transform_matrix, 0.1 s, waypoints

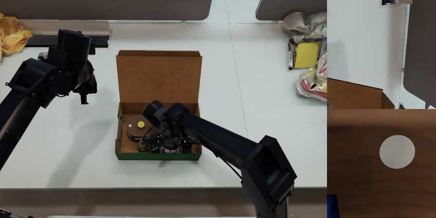R 278 -33 24, 1 0 -100, 1 -100 0, 51. L 418 184 281, 70 0 -71, 71 0 70, 43. Camera -2 -2 848, 46 -1 -89, 1 -100 1
right matrix: 1.000 0.009 0.006 0.278 0.009 -1.000 0.003 -0.033 0.006 -0.003 -1.000 0.024; gripper: 0.051
left matrix: 0.002 0.713 0.701 0.418 1.000 -0.002 -0.001 0.184 0.001 0.701 -0.713 0.281; gripper: 0.043

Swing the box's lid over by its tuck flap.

right matrix: 1.000 0.018 -0.001 0.277 0.018 -1.000 -0.003 -0.034 -0.001 0.003 -1.000 0.051; gripper: 0.050
left matrix: 0.002 0.713 0.701 0.418 1.000 -0.002 0.000 0.185 0.002 0.701 -0.713 0.282; gripper: 0.042
